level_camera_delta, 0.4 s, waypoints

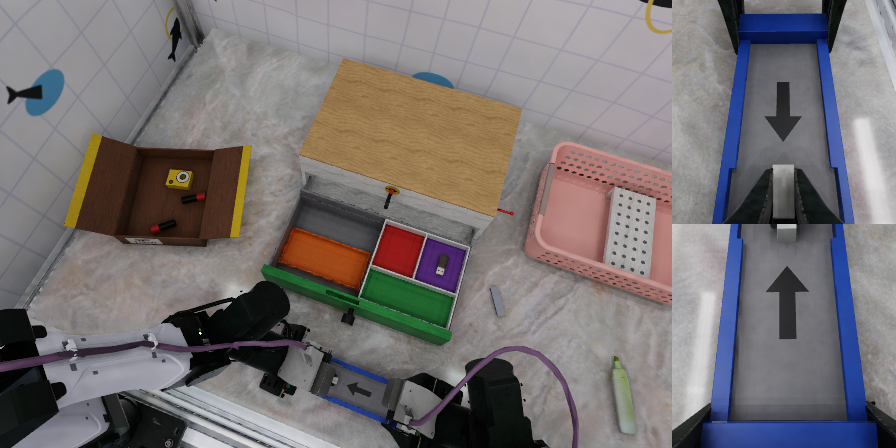R 90 724 -4, -66 70 25, 35 0 94, 62. L -15 710 37, 78 56 -30, -36 0 -93, 9. Camera 753, 0 92 38, 100 0 0

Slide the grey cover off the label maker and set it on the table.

R500499501500500500486 L478501506500500500496
